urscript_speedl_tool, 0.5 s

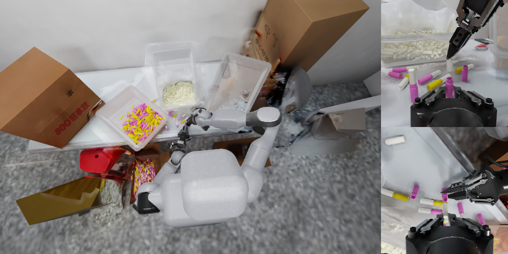R -55 1117 468, -40 87 30, -59 1 -80, 9. L -57 1188 465, 16 30 94, 99 0 -16, 14. Camera 1210, -2 93 35, 100 2 0

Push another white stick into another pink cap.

speedl(in_tool([0.016, 0.002, 0.013, 0.01, -0.14, -0.01]), a=5) # right
rq_move(255) # right
speedl(in_tool([0.000, 0.000, 0.000, 0.00, 0.00, 0.00]), a=5) # left
rq_move(255) # left
